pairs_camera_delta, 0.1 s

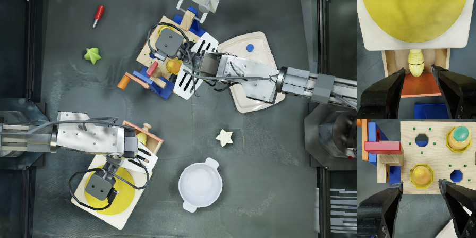R 0 -134 740, -44 -19 88, 49 -87 6, 51. L -124 82 728, -8 22 97, -89 -46 3, 37. Camera 856, 0 -6 -100

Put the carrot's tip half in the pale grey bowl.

R: position x=-10 y=-6 z=+20 rotation rx=-0.1 ry=-0.4 rz=+0.4 grip=+1 | L: grip=+1
